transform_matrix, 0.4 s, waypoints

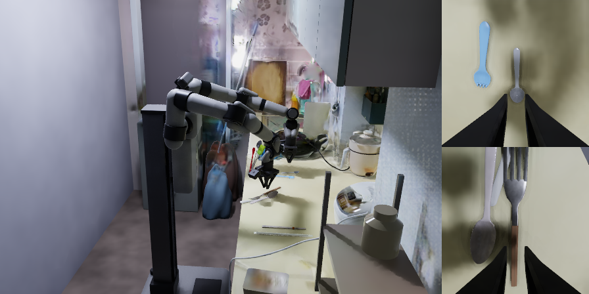R 423 -15 44, -1 1 -100, -74 67 1, 19. L 548 244 79, -1 1 -100, 2 100 1, 19. Base. Camera 375 -1774 882, -9 93 -34, 100 10 0
right matrix: -0.669 -0.743 -0.009 0.423 -0.743 0.669 0.008 -0.015 0.000 0.012 -1.000 0.044; gripper: 0.019
left matrix: -1.000 0.021 -0.008 0.548 0.021 1.000 0.011 0.244 0.008 0.011 -1.000 0.079; gripper: 0.019
base: 0.000 0.000 0.000

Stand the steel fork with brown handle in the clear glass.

right matrix: -0.680 -0.733 -0.016 0.423 -0.733 0.680 0.011 -0.014 0.003 0.019 -1.000 0.012; gripper: 0.020
left matrix: -1.000 0.021 -0.008 0.548 0.021 1.000 0.009 0.244 0.008 0.009 -1.000 0.079; gripper: 0.020
